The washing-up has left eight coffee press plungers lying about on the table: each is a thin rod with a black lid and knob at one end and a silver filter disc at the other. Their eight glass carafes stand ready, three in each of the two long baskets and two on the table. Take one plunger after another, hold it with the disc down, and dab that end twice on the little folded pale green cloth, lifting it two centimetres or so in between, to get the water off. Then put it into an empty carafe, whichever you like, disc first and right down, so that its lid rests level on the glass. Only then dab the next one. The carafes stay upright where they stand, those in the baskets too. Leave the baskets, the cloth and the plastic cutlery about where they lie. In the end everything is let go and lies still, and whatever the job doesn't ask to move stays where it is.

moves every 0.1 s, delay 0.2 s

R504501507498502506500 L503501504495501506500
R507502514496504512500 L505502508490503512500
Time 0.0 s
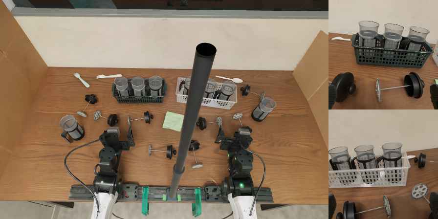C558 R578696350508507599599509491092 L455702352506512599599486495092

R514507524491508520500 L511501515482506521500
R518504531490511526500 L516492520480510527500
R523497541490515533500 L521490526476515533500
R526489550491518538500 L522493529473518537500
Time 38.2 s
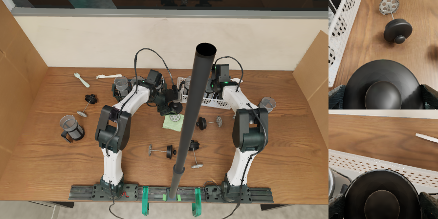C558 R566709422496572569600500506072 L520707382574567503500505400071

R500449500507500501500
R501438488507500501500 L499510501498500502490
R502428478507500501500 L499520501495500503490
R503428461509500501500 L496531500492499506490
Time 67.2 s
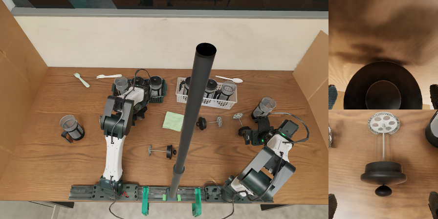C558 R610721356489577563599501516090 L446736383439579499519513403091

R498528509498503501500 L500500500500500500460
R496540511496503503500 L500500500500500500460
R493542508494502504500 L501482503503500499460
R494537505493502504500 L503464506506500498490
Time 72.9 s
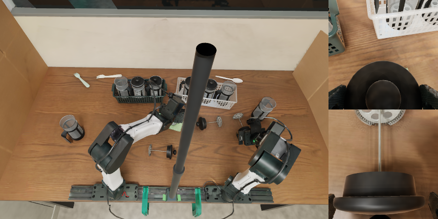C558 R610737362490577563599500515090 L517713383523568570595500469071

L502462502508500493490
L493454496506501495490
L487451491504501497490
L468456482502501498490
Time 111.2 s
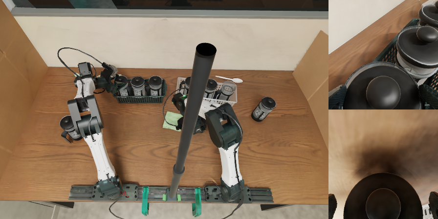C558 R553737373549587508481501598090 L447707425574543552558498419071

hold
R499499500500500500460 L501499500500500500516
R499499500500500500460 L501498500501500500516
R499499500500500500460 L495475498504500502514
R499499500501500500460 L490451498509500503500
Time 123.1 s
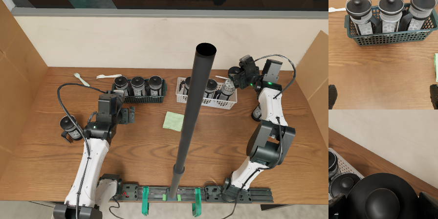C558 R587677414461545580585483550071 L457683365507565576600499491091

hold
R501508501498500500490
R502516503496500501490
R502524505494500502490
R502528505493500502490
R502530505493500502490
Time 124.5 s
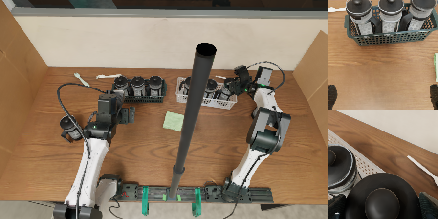C558 R589701418459556572586497551071 L457683365507565576600499491091

R500509503499499500490
R500505502
R499505502500499500490
R499503501
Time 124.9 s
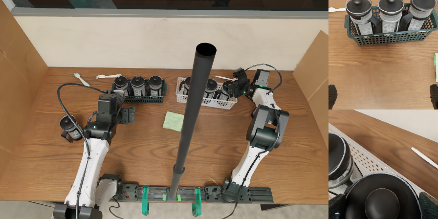C558 R589708419458559569586501551071 L457683365507565576600499491091

R499503501
R499503500
R499503500
R499503500
R499503500
R499503500
R499502500
R499502500
R499502500
R500502500
R499502500
R499502500
R500501500500500500516
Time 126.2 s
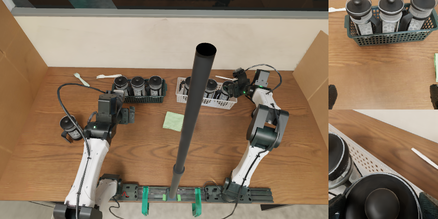C558 R589708419458558569586501552071 L457683365507565576600499491091

R500500500500500500516
R503476499503500499514
R506449498507500497500
R509435488507502496500
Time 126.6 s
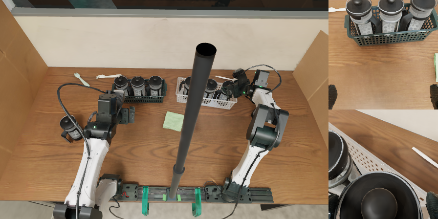C558 R589709419457559569585501552085 L457683365507565576600499491091

R510426478507504496500
R504429461503514495500
R499438451500524494500
R489456435496530495506
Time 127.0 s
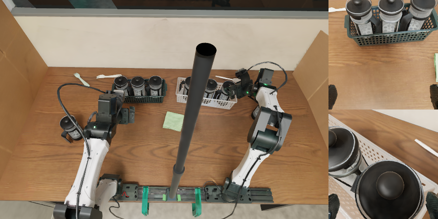C558 R590705414457563565586506550085 L457683365507565576600499491091

R480470430494532497506
R474478427496531498500
R475479427499530498500
R476479430503525499500
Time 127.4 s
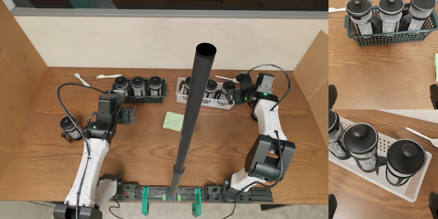C558 R584691392479568570596501528090 L457683365507565576600499491091

R477479435506521500500
R482483451507514501500
R486486465507508501500
R496492481505506501500
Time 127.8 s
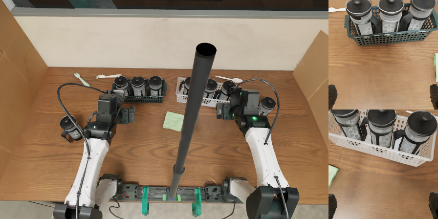C558 R571686370491569572599499513090 L457683365507565576600499491091

R500495489503505501500
R503495493502505501500
R502495494503503501500
R502494495503503501500
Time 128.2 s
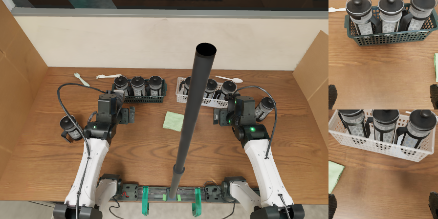C558 R569685365494567574600498510090 L457683365507565576600499491091

R501493495503502501500
R501493496503502501500
R500496497
hold
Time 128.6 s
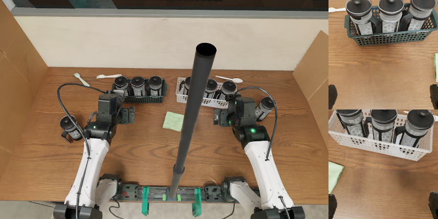C558 R569684364495566575600499508090 L457683365507565576600499491091

hold
hold
hold
hold
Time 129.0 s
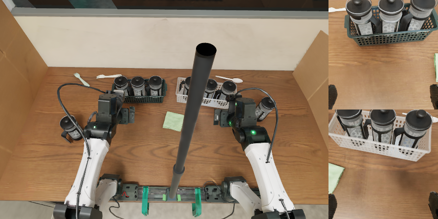C558 R569684363496565576600499507090 L457683365507565576600499491091

hold
hold
hold
hold
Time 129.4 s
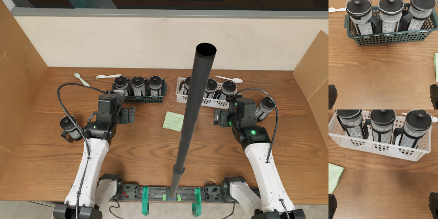C558 R569684363496565576600499507090 L457683365507565576600499491091

hold
hold
hold
hold
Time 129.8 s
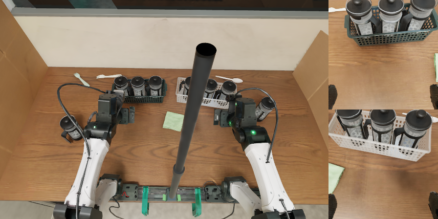C558 R569683363496565576600499507090 L457683365507565576600499491091

hold
hold
hold
hold
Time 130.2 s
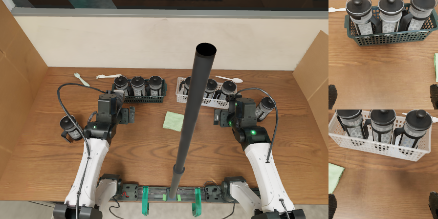C558 R569683363496565576600499507090 L457683365507565576600499491091

done
